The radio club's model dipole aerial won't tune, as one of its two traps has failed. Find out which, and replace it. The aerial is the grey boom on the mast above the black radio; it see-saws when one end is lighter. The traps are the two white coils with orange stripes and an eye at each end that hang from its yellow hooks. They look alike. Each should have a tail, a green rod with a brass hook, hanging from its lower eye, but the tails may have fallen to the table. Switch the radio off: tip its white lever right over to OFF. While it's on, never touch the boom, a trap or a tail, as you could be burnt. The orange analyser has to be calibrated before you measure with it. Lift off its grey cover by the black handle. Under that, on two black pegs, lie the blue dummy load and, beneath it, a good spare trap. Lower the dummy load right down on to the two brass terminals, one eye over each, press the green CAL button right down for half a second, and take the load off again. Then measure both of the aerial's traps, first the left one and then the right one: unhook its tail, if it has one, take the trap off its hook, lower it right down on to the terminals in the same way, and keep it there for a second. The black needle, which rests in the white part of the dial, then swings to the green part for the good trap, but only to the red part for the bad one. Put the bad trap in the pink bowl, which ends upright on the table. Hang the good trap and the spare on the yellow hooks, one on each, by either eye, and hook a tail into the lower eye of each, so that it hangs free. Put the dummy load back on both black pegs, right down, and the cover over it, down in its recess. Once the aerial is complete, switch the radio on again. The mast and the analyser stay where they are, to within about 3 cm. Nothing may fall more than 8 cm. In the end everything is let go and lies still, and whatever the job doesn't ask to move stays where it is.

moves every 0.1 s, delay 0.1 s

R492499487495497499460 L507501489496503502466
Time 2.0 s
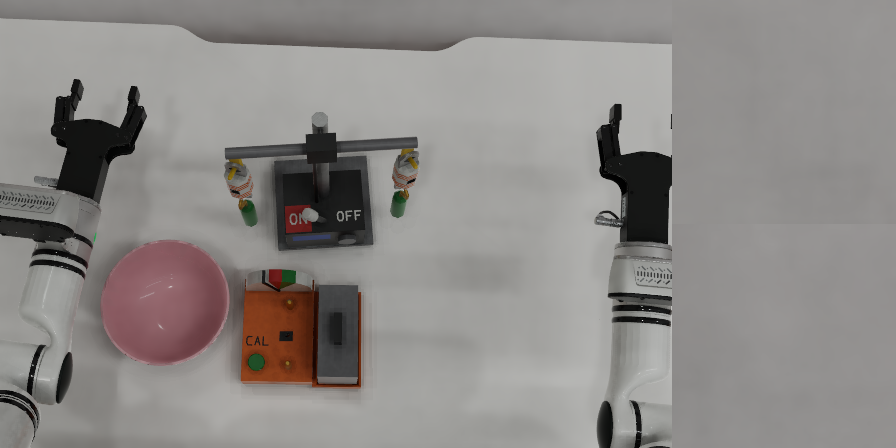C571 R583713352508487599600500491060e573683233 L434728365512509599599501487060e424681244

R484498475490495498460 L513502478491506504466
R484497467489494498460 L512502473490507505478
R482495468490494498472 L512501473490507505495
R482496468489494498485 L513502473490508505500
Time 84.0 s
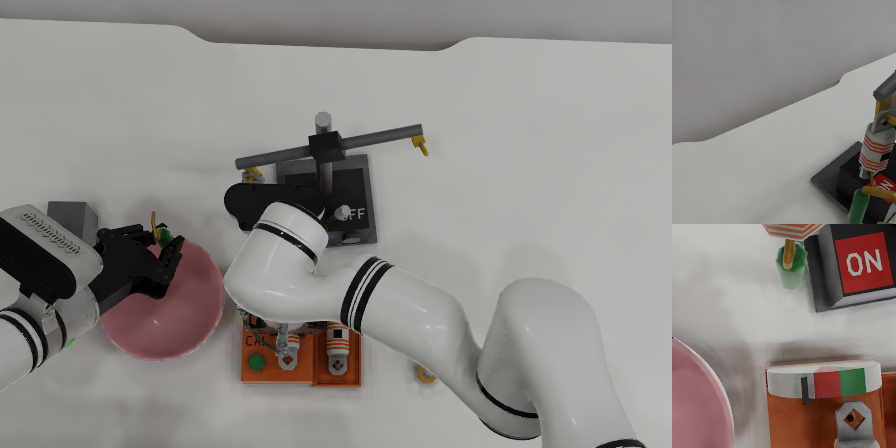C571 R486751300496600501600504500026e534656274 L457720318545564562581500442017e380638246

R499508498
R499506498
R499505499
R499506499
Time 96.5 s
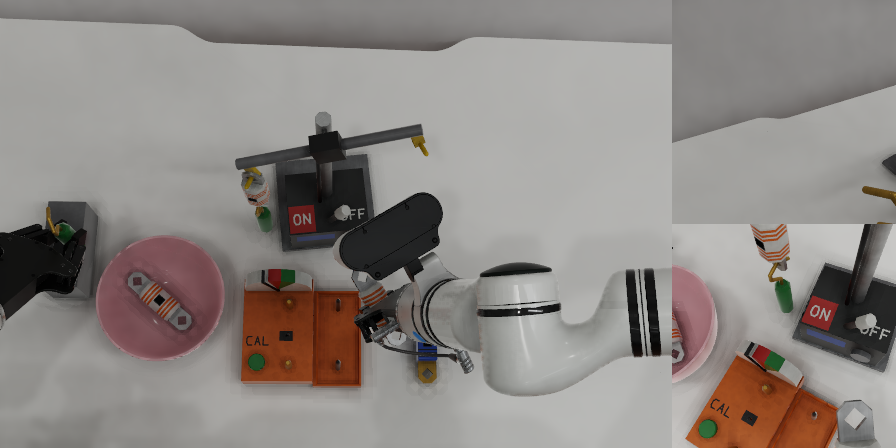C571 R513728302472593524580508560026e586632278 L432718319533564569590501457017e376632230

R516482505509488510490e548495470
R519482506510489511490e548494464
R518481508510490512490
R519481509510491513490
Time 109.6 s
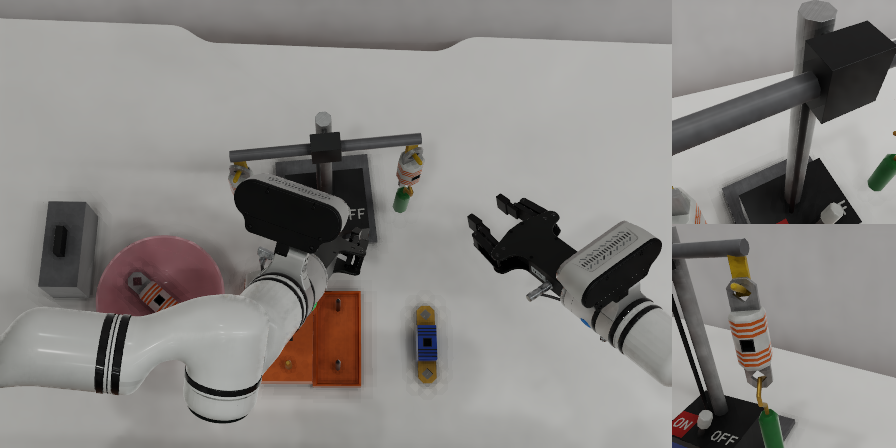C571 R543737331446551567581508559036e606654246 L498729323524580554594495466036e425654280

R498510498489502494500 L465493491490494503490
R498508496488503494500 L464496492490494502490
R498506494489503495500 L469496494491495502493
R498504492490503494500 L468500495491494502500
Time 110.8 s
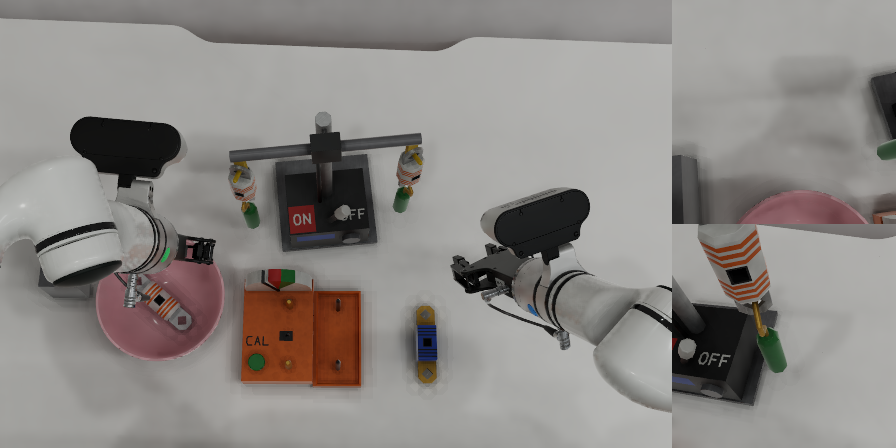C571 R539745318475588539593511535036e598662249 L455731317506598520599496489027e404640278

R491503485491505495500 L475506502496496501500
R491507479488508494500 L471507501494497501500
R487507478489507495500 L466508503494496501500
R489508480490507495500 L470507503495496501500e494503494
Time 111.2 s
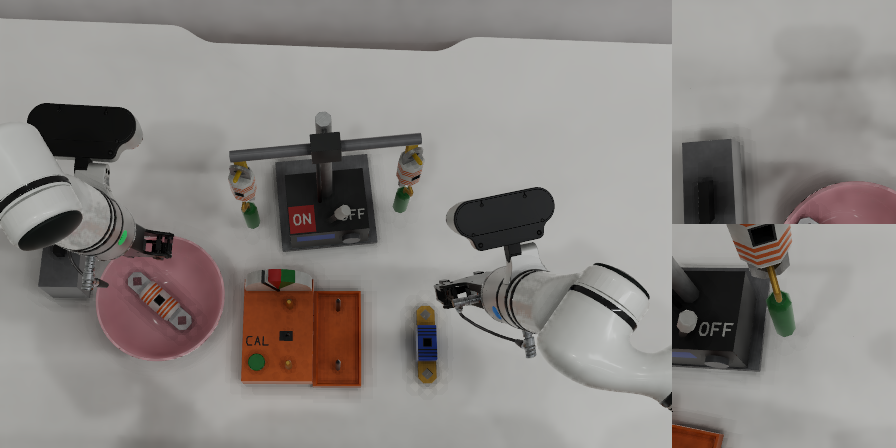C571 R535747311484595528597509523036e591664256 L444734319504599513600497493027e401639276

R491508481490506495500 L473507502496497501500
R491506483491506496500 L476507501496498501500
R492506485492506497500 L478507501497498500500
R493505486493505497500 L479506503497498500500
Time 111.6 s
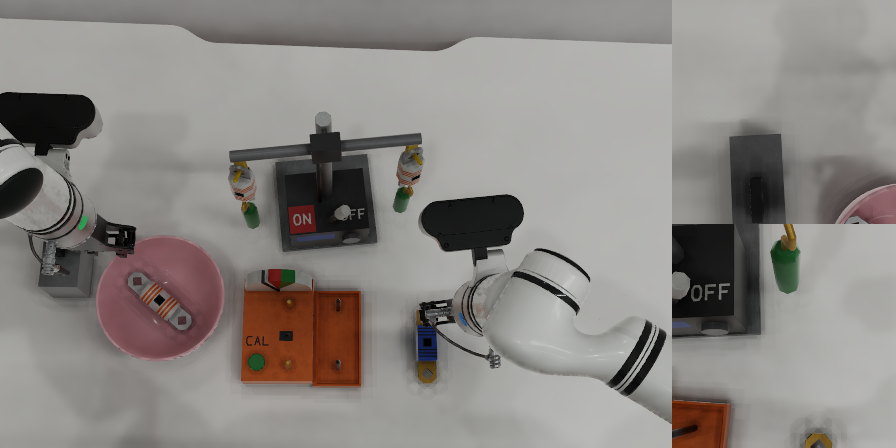C571 R532750304492598516599505513036e583666262 L434737320502600508600498495027e400640274

R493505487494504497500 L481506502497498501500
R493504488494504498500 L484504502498498501500
R494504489494504498500 L487504502
R495504490495504498500 L487504502498499500500
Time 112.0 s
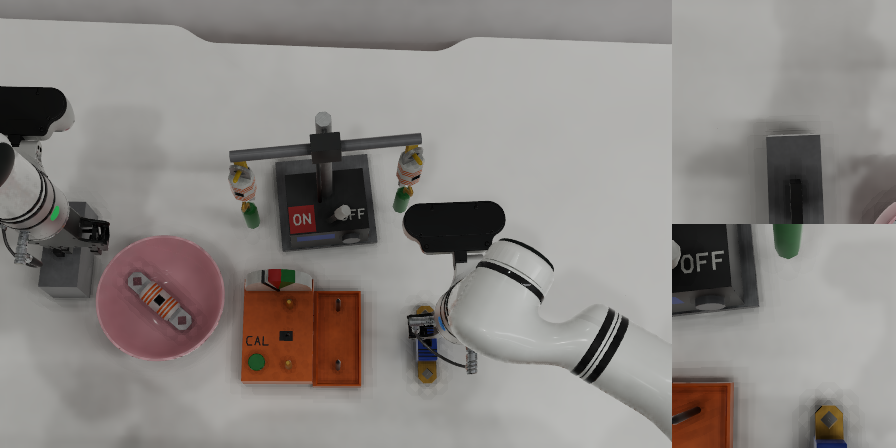C571 R530752299497600508600502506036e577667264 L427738321501600506600499496027e399640274

R495503491496503499500 L487504501497498500500
R495503491496503499500 L488504501
R497501495497502499500 L494502502
R497501496498501499500 L495502501499500500500
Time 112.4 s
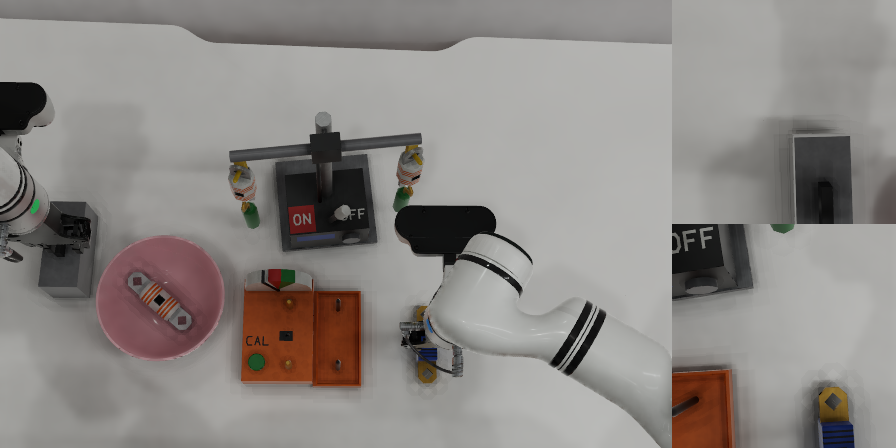C571 R528753296499600503600501502036e574668265 L422740322500600503600500498027e400640274

R497501496498501499500 L494502500
R496502495498501499500 L493502501499499500500
R498501496 L494502501
R499500498 L493502501499499501500
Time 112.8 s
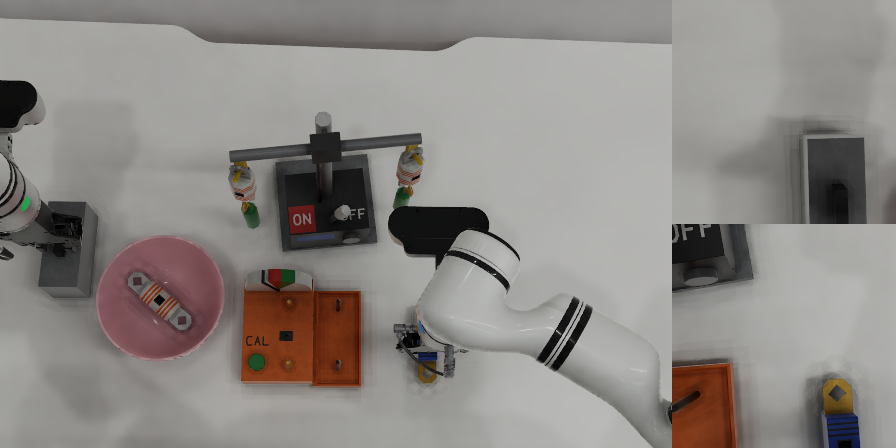C571 R528754295501600501600499500036e572668266 L420741322500600502600500498027e400641274

L494502501
L496501501499500500500
hold
hold
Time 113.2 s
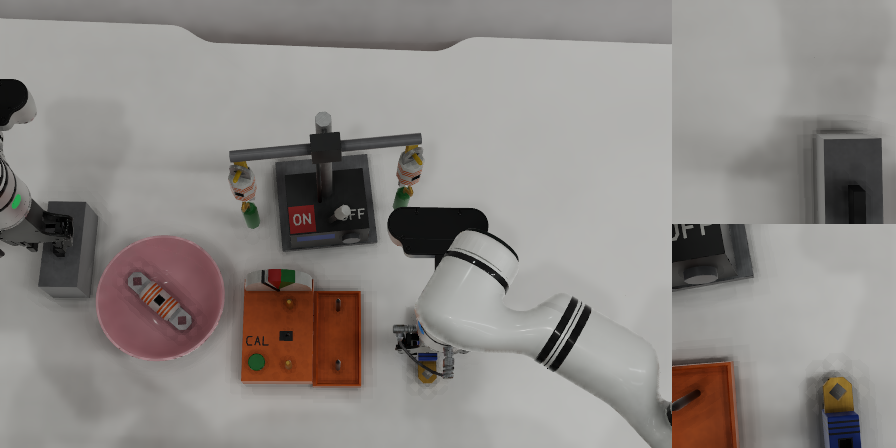C571 R528754295501600501600499500036e571668266 L417741322500600500600500499027e401641275

hold
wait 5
R499511505500501501500 L501511505
R499523511 L501521511499499500500
R500525508 L502523508
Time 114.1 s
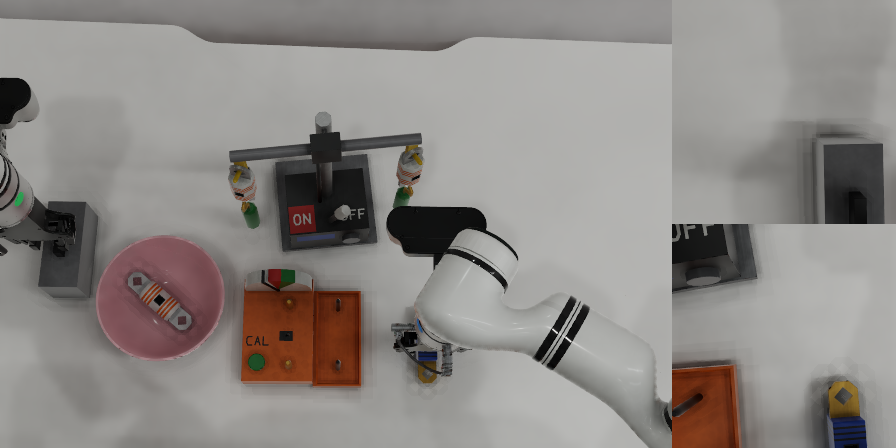C571 R527758297499600500600501500036e570668266 L418745325500600500600500498027e404643276

R501521503 L501519503
R500512501 L500511500
R501504501 L499503500
R501501501500501499464 L500500501501500500474
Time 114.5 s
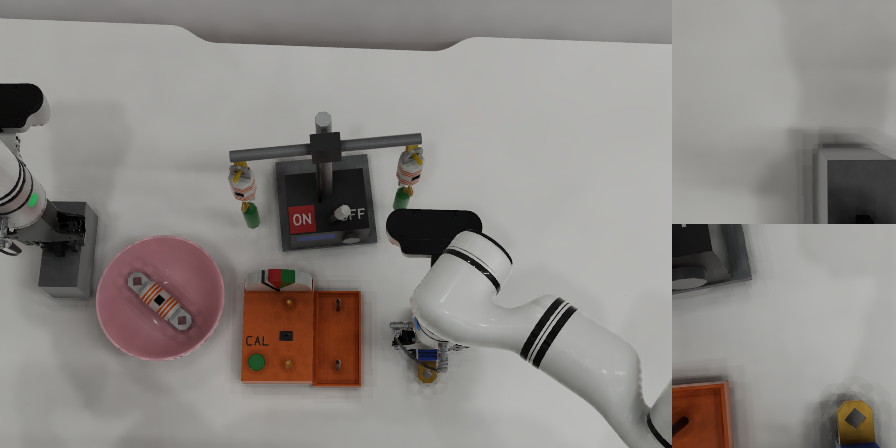C571 R527763297500600500600500499036e568670265 L418750325500600499600500500027e409646278

R501500501500501499464 L499500501501500500474
R500500501500500500477 L498501500500500500486
R500500501500500500477 L498501499500500500492
R501500501500500500477 L500500500500500500492
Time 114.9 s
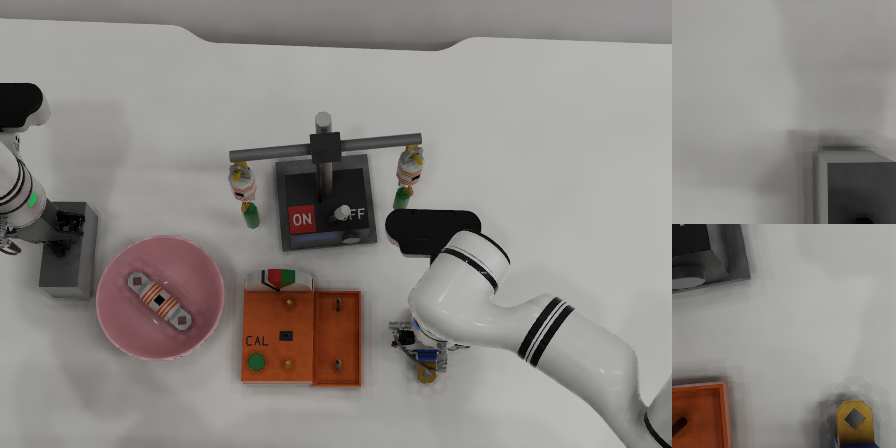C571 R527763297500600500600500499023e568670265 L418750325500600500600500499009e408646277

L500500500500500500492
hold
hold
R495480500 L501478501
R489459501 L502455502
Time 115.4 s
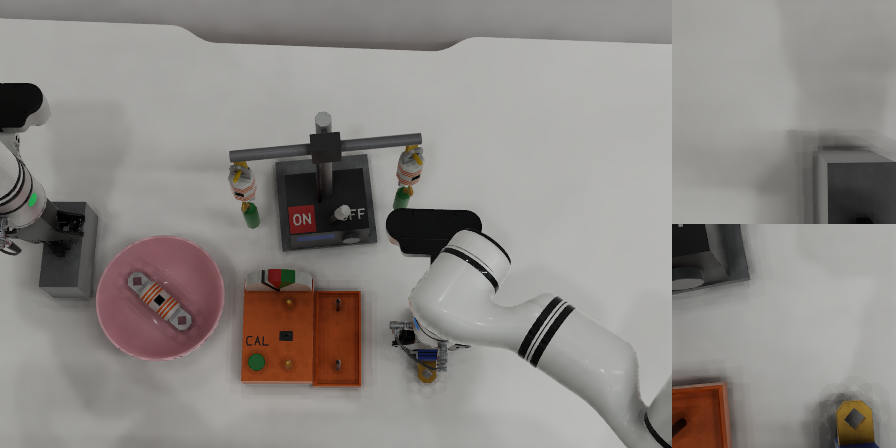C571 R527761297501600499600499498023e568668266 L419748325500600499600500500009e407644277

R484465503 L504452505501499500492
R485480502e493489512 L506459505
R486488499e492490511 L507464503500499500492
R485488501 L512467498
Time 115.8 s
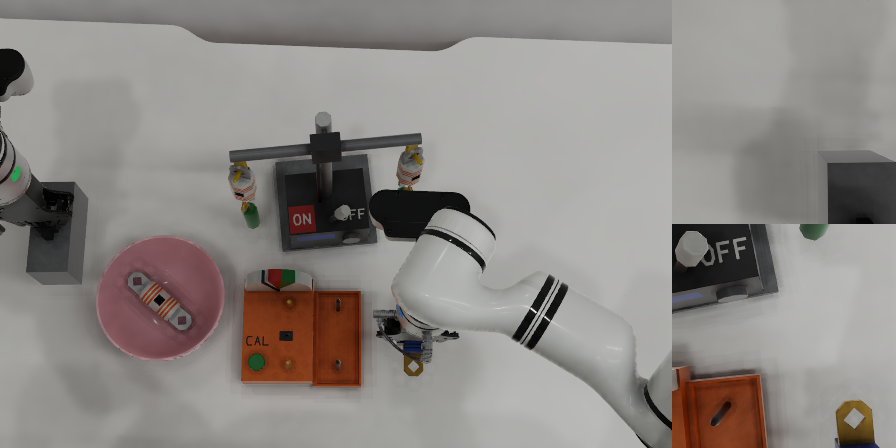C571 R520750298500600500600500498023e566665271 L420730326500600499600500503009e402636277

R486488501 L517469492
R487490500 L515476491
R486494499 L517483487
R485497499 L522487480
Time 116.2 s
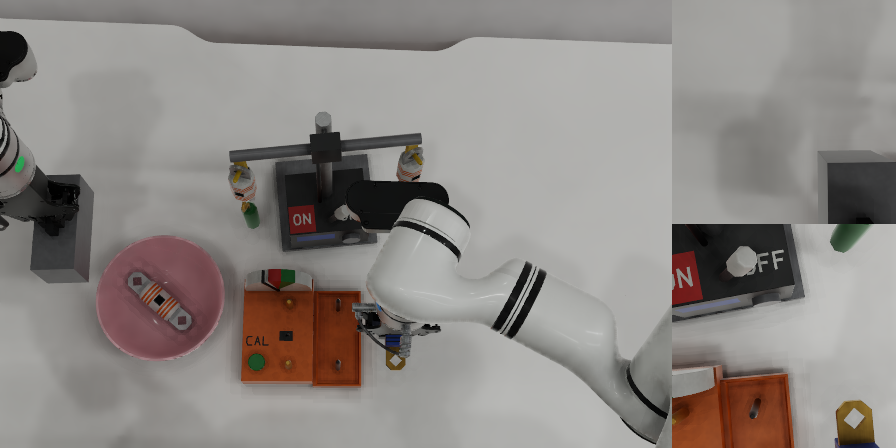C571 R516746299500600500600500499023e562662274 L427720322500600500600500504009e400630277

R487498499 L518491483
R487499500e490491507 L517496483
R485499500e488490508 L522499480
R485498502 L525502479
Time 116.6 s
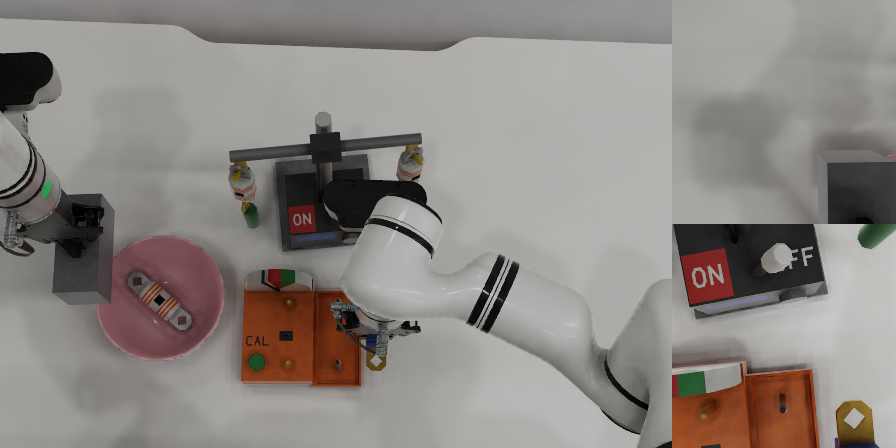C571 R510745299500600500600500499023e557660275 L436718314501600500600499504009e399629276

R486498500 L522504481
R486501498500499500490 L520507484500502500492
R488504499 L519510487
R491506499e492494503 L517510490
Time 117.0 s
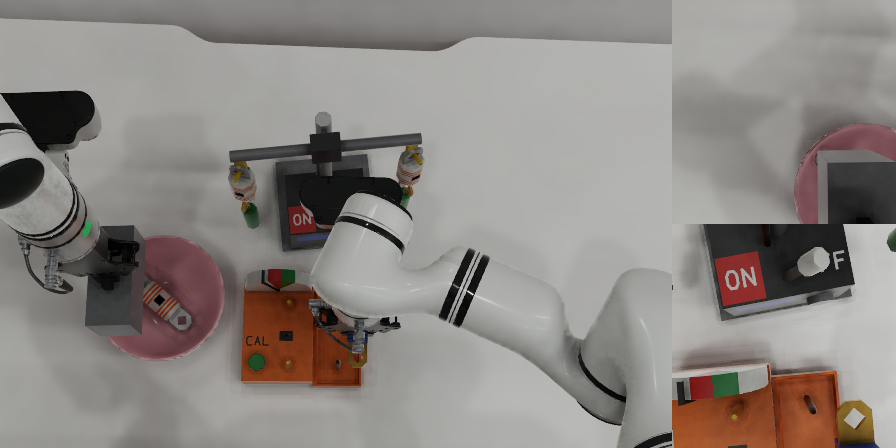C571 R505746299500600500600500499023e553658277 L443721307500600500600500503009e400631277

R492506500e493493504 L516509491500502500492
R494506501 L515509492
R495506501 L514509493
R494506499 L512508494
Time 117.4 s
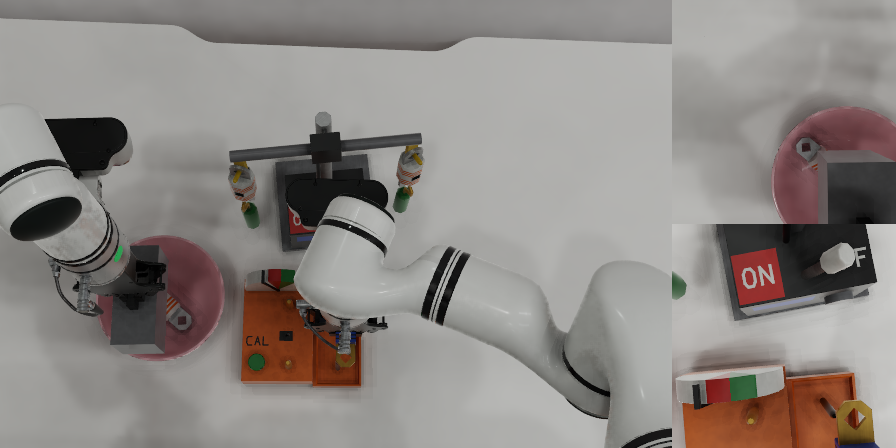C571 R502748299500600500600500499023e549657278 L449725303500600500600500502009e403634278

R494505499 L511507494
R496503499e496493504 L508504497
R498501500e499492505 L507503497500502500492
R501500502 L507504498
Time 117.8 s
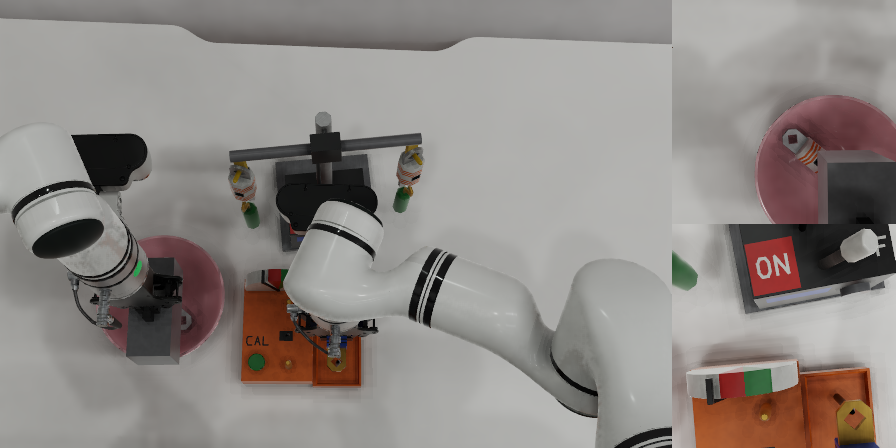C571 R500749299500600500600500500023e548656278 L451727301500600500600500501009e404636279

L507505497e504509500
L505502498e502507499
L504503497
Re501493504 L505504497
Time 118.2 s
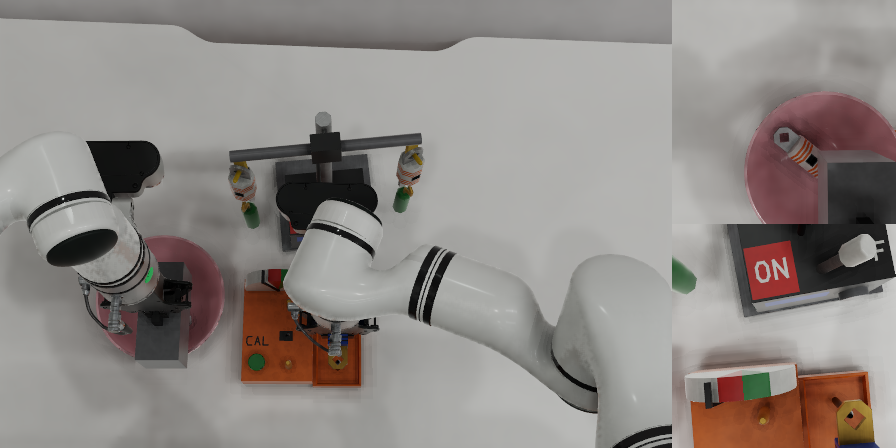C571 R501749299500600500600500500023e548655278 L454729300500600500600500500009e406639279

Re501492505 L505504496
R501499502 L505504497
L503502498
L502500499
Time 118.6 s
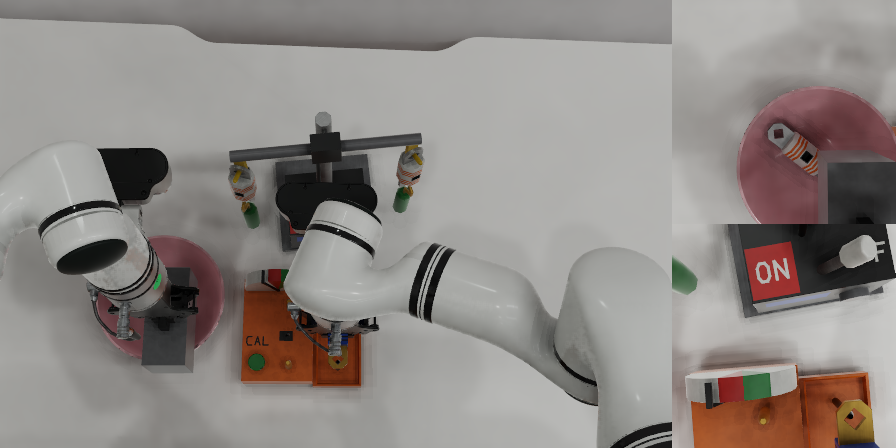C571 R500749299500600500600500500023e548654279 L455730299500600500600500500009e407640279

hold
hold
hold
hold
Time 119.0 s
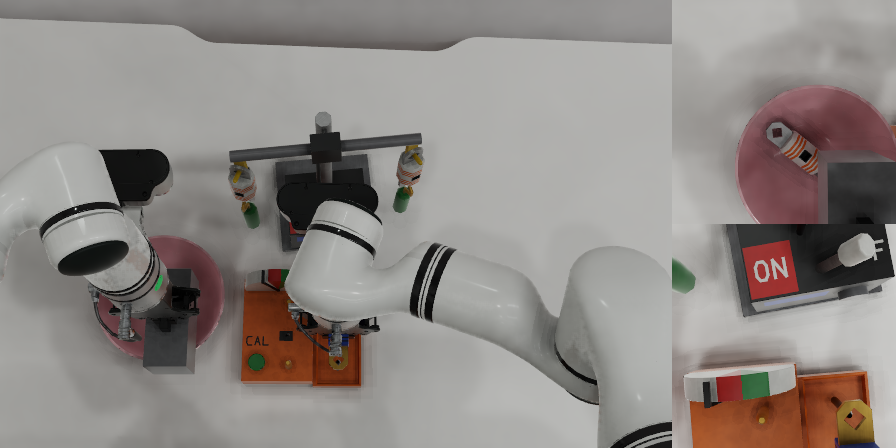C571 R501749299500600500600500500023e548654279 L455730299500600500600500500009e407640279

hold
hold
R499503500
R499505499
R500509498
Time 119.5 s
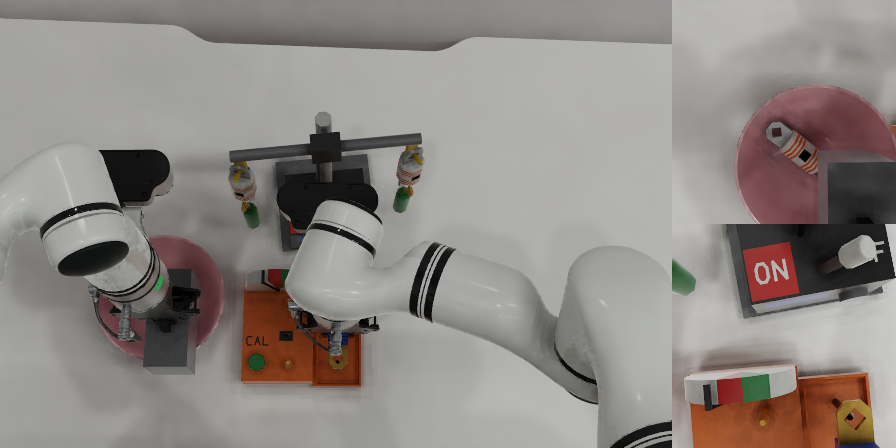C571 R500750299500600500600500499023e547654279 L455730299500600500600500500009e407640279

R500512498
R501515499
R500515499e496501499
R501513499e497499500
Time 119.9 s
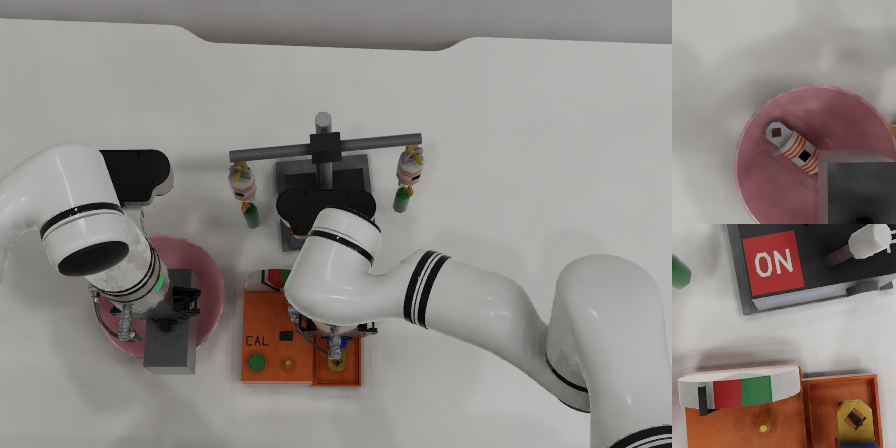C571 R500755299500600500600500499023e546655278 L455730299500600500600500500009e407640279

R500509500
R500507499
R499507498
R500508498
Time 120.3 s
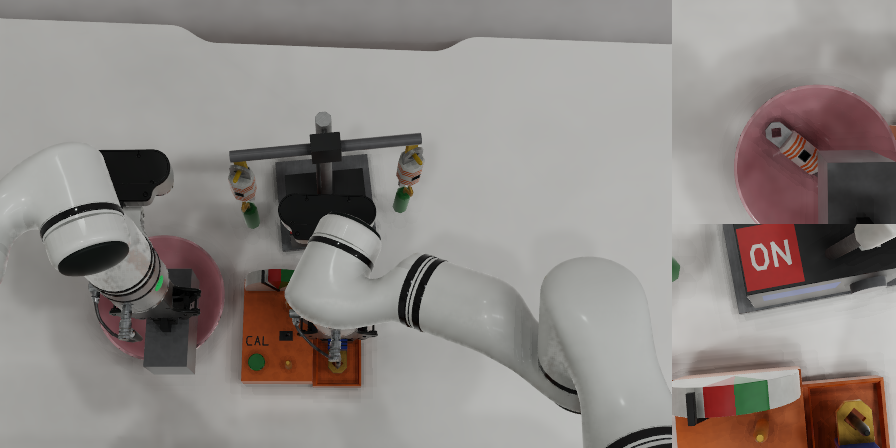C571 R500758299500600500600500500023e545656278 L455730299500600500600500500009e407640279

R500509498
R501507499
R501504499e499496502
R501502499e500496503
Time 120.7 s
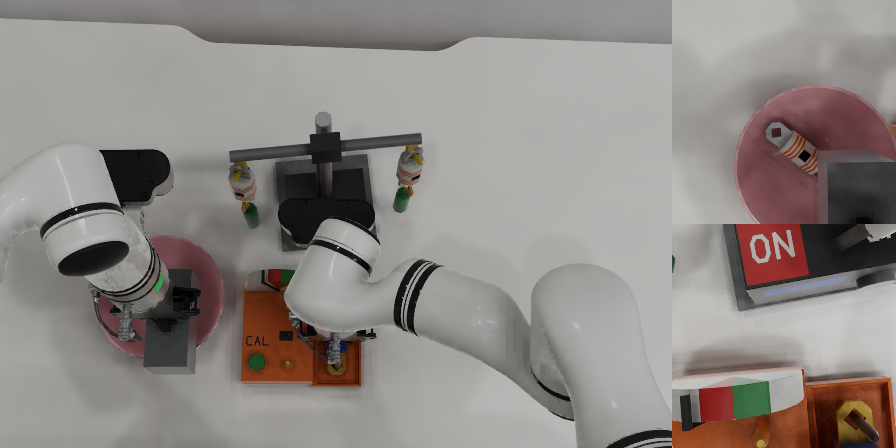C571 R500761299500600500600500500023e544656277 L455730299500600500600500500009e407640279

hold
hold
hold
hold
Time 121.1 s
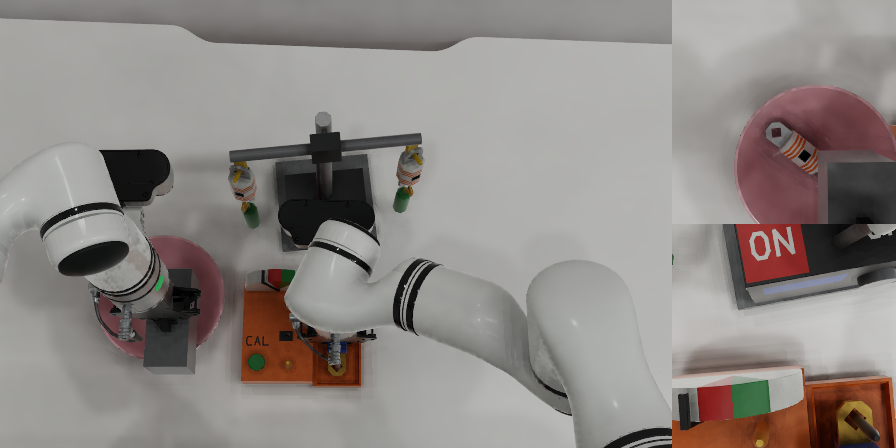C571 R500761299500600500600500500023e544655277 L455730299500600500600500500009e407640279

hold
R500500500500500501514
R500500500500500501509
R500500500500500500507
hold
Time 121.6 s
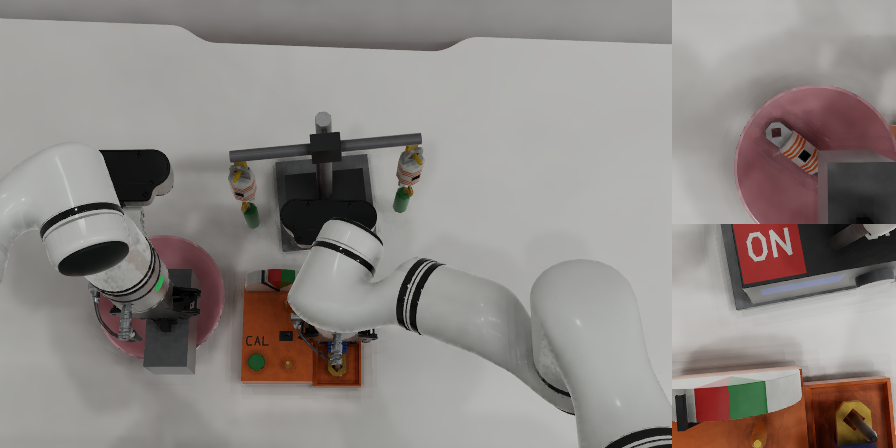C571 R501761299500600500600500500032e544655278 L455730299500600500600500500009e407640279

hold
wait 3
R501485500
R502470500
R503463503
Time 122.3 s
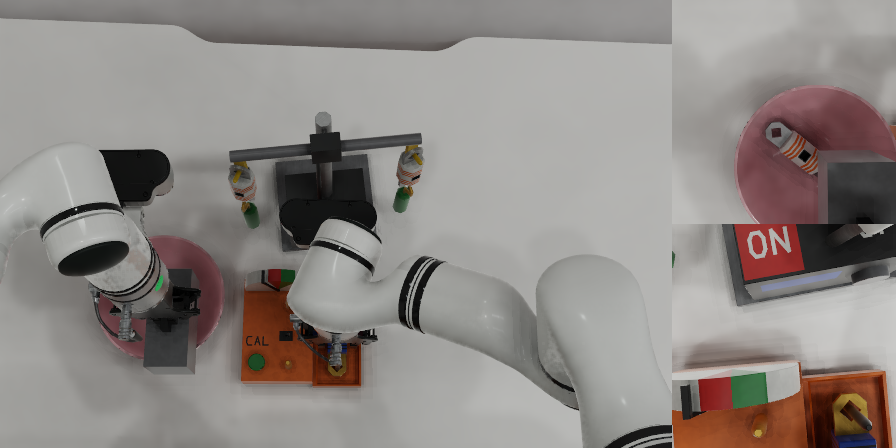C571 R501755298500600500600500499032e547653279 L455730299500600500600500500009e408640280

R513473504 L513493500
R523483505502500500500 L526486500
R528488504 L532484500
R528489503502499500500 L530485499
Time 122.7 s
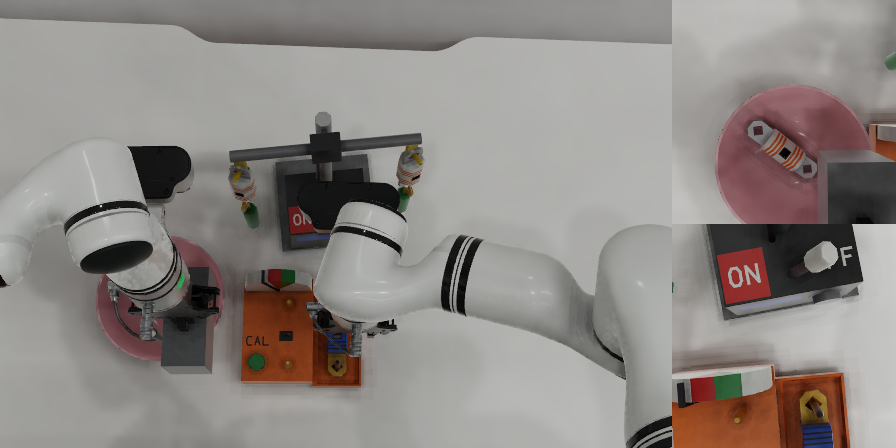C571 R508746299500600501600500500032e556648282 L463726299500600500600500500009e413639283

R530490504 L532486498
R523494503 L524490499
R522494504501501499500 L524496498
R525492503502500500500 L527499497500501500492
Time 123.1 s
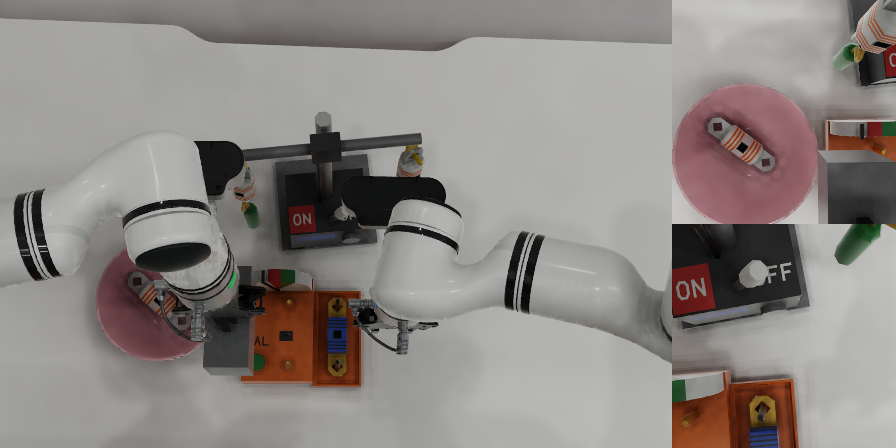C571 R517743300499600503600501500032e567645282 L474722298500600500600500501009e423637287

R529492504 L532501496
R527493504502500500500 L528502497500502500492
R523494504 L524506500
R521494503 L521510503
